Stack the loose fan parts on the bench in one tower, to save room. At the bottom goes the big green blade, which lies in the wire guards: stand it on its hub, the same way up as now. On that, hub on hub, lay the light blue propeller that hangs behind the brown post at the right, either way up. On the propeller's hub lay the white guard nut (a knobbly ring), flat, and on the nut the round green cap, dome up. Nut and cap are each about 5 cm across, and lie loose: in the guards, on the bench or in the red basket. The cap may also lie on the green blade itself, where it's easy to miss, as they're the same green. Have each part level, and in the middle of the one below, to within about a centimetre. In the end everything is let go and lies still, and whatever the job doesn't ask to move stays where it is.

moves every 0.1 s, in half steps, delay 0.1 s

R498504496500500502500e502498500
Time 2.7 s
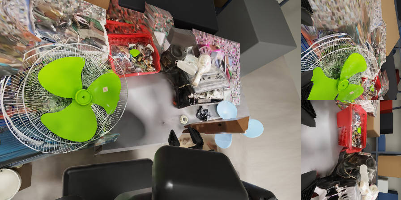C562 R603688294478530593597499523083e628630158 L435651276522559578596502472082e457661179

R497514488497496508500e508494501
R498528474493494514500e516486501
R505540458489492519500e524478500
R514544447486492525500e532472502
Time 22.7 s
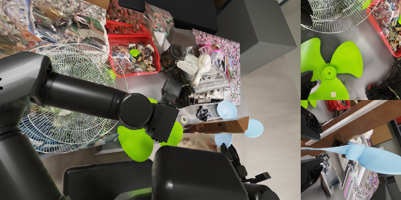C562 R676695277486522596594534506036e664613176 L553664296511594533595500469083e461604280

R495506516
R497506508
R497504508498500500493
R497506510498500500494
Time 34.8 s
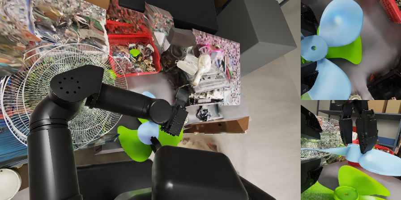C562 R571692276452517586526597496040e661637182 L578694302512595529594499465054e486619287

R535482438500500500514
R532484444500500500511
R521490463500498500505
R516492469498498500514
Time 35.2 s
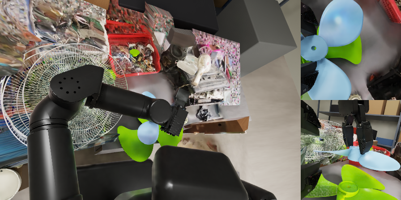C562 R577688265452517586525597495054e665627181 L578694302512595529594499465054e486619287

R516490471500500500513
R516492471500500500511
R514494477500500500505
R509496481
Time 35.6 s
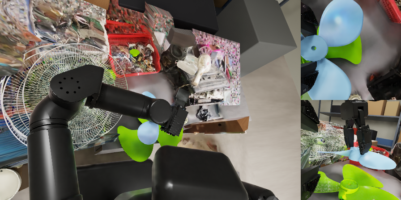C562 R580686260452517586525597496067e667622182 L578694302512595529594499465054e486619287

R507496484
R507498484
R507498484
R507498486
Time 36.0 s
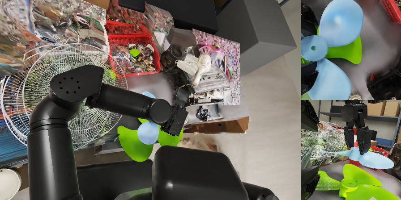C562 R582686257452517586525597496068e668619182 L578694302512595529594499465054e486619287

R505498486
R503498492
hold
hold
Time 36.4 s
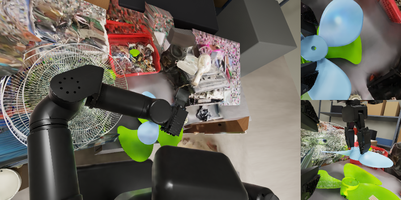C562 R583685255452517586526597495068e668618182 L578694302512595529594499465054e486620287

hold
L503524492e504520496
L512576471502496500490e517564487
L520614441502492500490e528598476
L521600433500494500490e526586474
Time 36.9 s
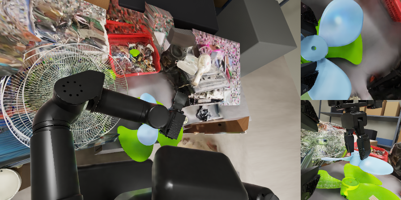C562 R583685254452517586526597495068e668618182 L580702301511594531595500468054e488625286

L511548459e513544485
L503512486
hold
hold
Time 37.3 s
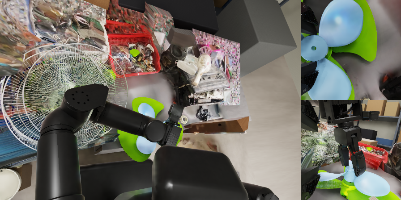C562 R583685255452517586525597495068e668618182 L582711294511594531595499469054e491635283

hold
L500502500
L500504500
L500504502
L500506502
L500506500
L500508498e504486506
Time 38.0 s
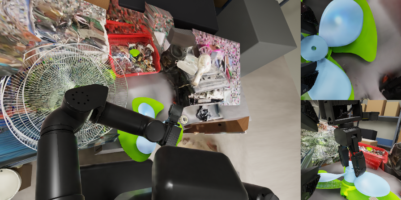C562 R583685255452517586525597495068e668618182 L582712294511594531595499470054e491635283

L500506498e504484506
L500504500
L502504500
L502506500
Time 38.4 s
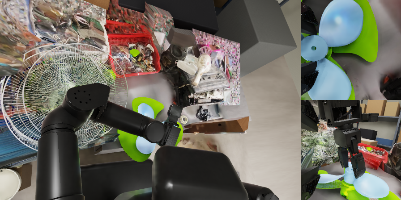C562 R583685255452517586525597495068e668618182 L582713294511594531595499470054e491634284

L500506500
L500506498
L502506498
L502506500
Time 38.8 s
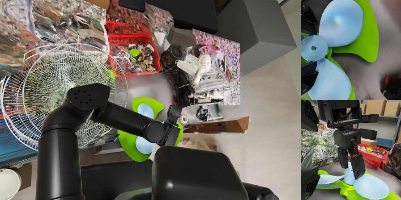C562 R583685255452517586525597495068e668618182 L582714294511594531595499470054e491634284

L502506500
L500500500
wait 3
L500500500500500500516
L500500500500500500516
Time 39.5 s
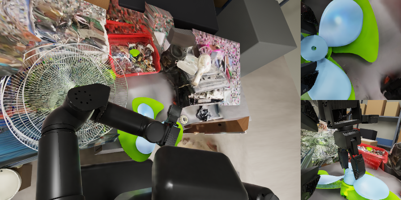C562 R583685255452517586525597495068e668618182 L582714294511594531595499470054e491634284

L500500500500500500514
L500500500500500500507
hold
hold
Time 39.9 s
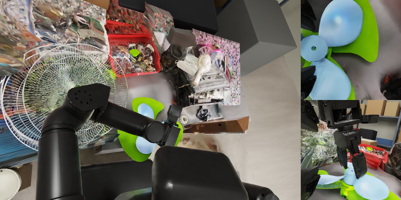C562 R583685255452517586525597495068e668618182 L582714294511594532595499470068e491633284

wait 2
L487462507496500494500
L477422516493498485500
L463402537492496475500
L455404541488496469500
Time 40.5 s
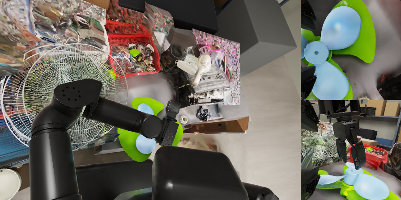C562 R583685255452517586525597495068e668618182 L579705295517595527595491470068e483630283

L445408544488494467500
L447406544488494467500
L447408544488494467500e399454458
L446406546488494467500e411456455
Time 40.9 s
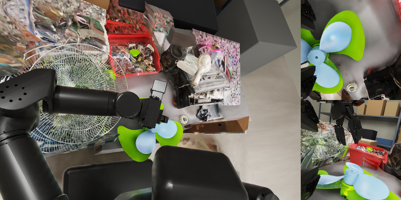C562 R583685255452517586525597495068e668618182 L569687302538590519591467475068e461622278

L442406546488496469500
L444408546488494469500
L466444532493494481500
L485480515498498494500
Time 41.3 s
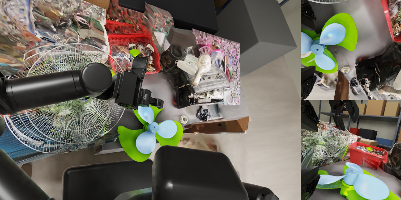C562 R583685255452517586525597495068e668618182 L559670310556582513582446481068e447616270

hold
hold
hold
hold
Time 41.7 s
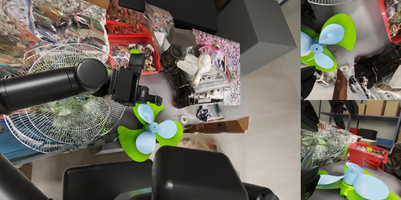C562 R583685255452517586525597495068e668618182 L558669310558581512581445481068e445615269

L497498510500498498500e498502498
L488492525497498492500e496508496
L473486544491498485500e495516492
L453478561488496477500e491522487
L439470566486496471500e489524485
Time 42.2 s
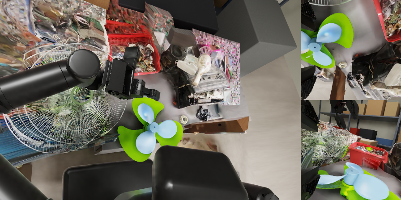C562 R583685255452517586525597495068e668618182 L555666316564576509577438483068e444617268

L423468560484494469500e489526483
L418466548484492467500e489524481
L419468536488492469500e489522481
L430474523492494475500e491518485
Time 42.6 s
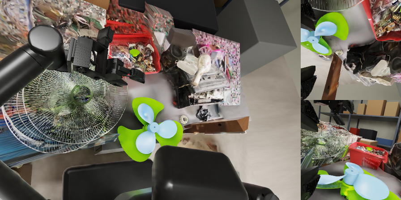C562 R583685255452517586525597495068e668618182 L541659326579561504561421492068e443621265

L455484513493496483500e497512492
L480494504497498492500e500504498
hold
hold
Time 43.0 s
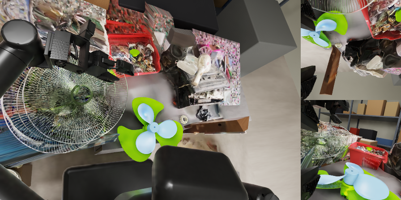C562 R583685255452517586525597495068e668618182 L533656328585553504553415497068e441623263

hold
hold
R504502504e502500504
R509510517496500496500e507502511
R518518533495502490500e513506519
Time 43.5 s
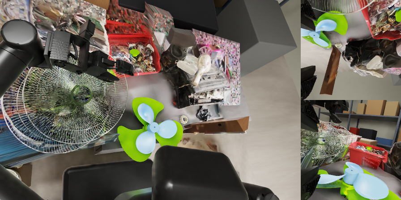C562 R583686255452518586526596495068e669618183 L533656328585553504553415497068e441623263

R526524550495504488500e516510525
R535526569495504486500e520512534
R540524581493504481500e523512544
R541520591494506479500e526512552
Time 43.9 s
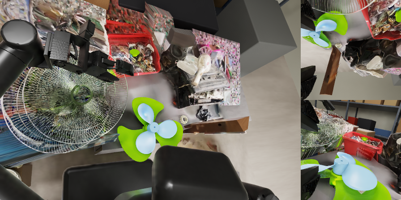C562 R589692265457528586535593488068e672619189 L533656328585553504553415497068e441623263

R543514597494508479500e526514556
R542506603491508481500e525510562
R538496603491508481500e525504566
R531484599491506481500e523504568
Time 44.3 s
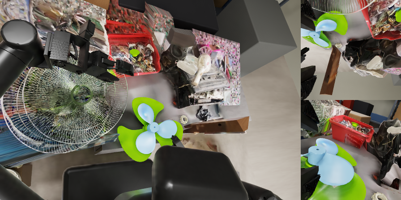C562 R599697283467541585548585477068e677621200 L533656328585553504553415497068e441623263

R527476592491508483500e519500568
R520468586493506483500e517498569
R514464575493506485500e513496567
R509460565491506487500e511494563
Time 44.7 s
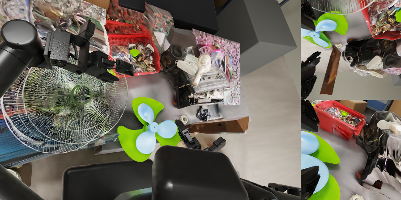C562 R604694300477553582557576467068e681621214 L533656328585553504553415497068e441623263

R504458552493504489500e508492559
R499458542495502490500e504490552
R498466530495502490500e503494544
R496468524497502492500e501494538
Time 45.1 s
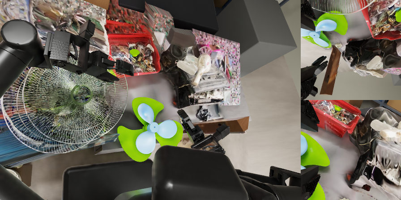C562 R606689308484559579561569461068e683619224 L533656328585553504553415497068e441623263

R497474518496502496500e500494528
R497482512e501496516
R498490506e500498506
hold
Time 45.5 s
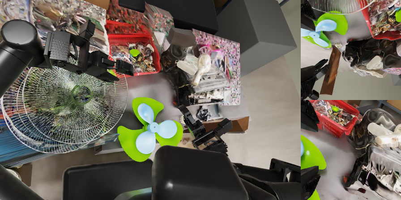C562 R605684311487562577563565458068e683618230 L533656328585553504553415497068e441623263

hold
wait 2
R504504500498500498500e500502502
R512516501496502496500e500504502
R522532502491504491500e498508502
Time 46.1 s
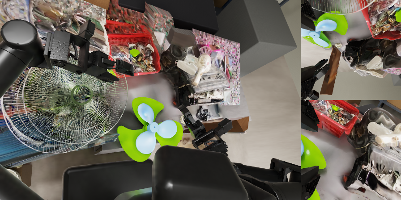C562 R606685311488563577564564457068e683618230 L533656328585553504553415497068e441623263

R532548502485506487500e498512504
R540554505483506485500e498516504
R546562503479508482500e496518504
R552564502477510480500e495522508
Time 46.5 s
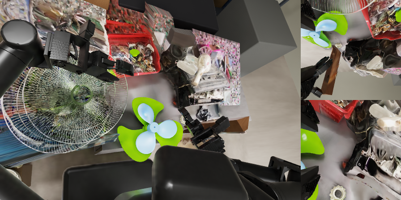C562 R611693311495571571567555450068e682620231 L533656328585553504553415497068e441623263

R552562504475510482500e495522512
R552558504475508482500e493520514
R550550506475508482500e493522518
R546544503475508482500e492522523
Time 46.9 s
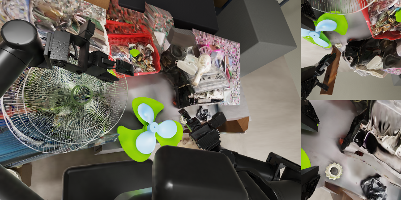C562 R623708310512583554569532435068e681625234 L533656328585553504553415497068e441623263

R540536505475508484500e490522525
R534528505477506486500e490518527
R529518508481506487500e492514527
R525514508483504489500e492512525
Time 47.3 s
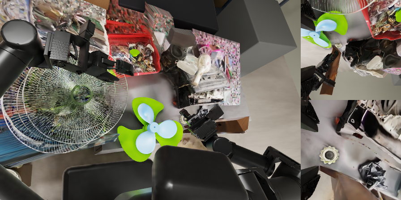C562 R631715310524590537568512427068e680628238 L533656328585553504553415497068e441623263

R518508507487502491500e492508521
R514504507490502493500e495506516
R506502502494502498500e497504510
Re498502504
